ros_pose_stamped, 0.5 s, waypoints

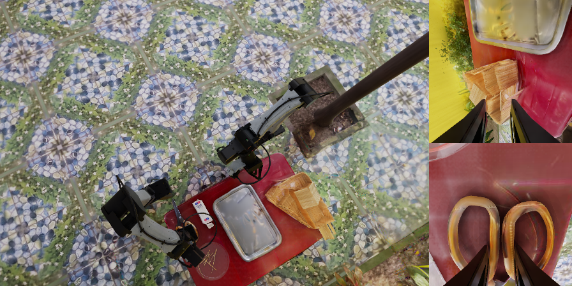R 231 -230 25, -2 0 -100, -3 -100 0, 28. L 154 151 157, 76 5 -65, -65 0 -76, 27. Camera 141 -37 1116, -19 10 -98, 47 88 0
right_pose: {position: {x: 0.2307, y: -0.2300, z: 0.0249}, orientation: {x: -1.000, y: 0.015, z: 0.008, w: 0.001}}
right_gripper: {position: 0.0283}
left_pose: {position: {x: 0.1545, y: 0.1506, z: 0.1570}, orientation: {x: -0.651, y: 0.634, z: -0.280, w: 0.310}}
left_gripper: {position: 0.0274}

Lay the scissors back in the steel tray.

right_gripper: {position: 0.0186}
left_pose: {position: {x: 0.1545, y: 0.1506, z: 0.1571}, orientation: {x: -0.651, y: 0.634, z: -0.280, w: 0.311}}
left_gripper: {position: 0.0284}
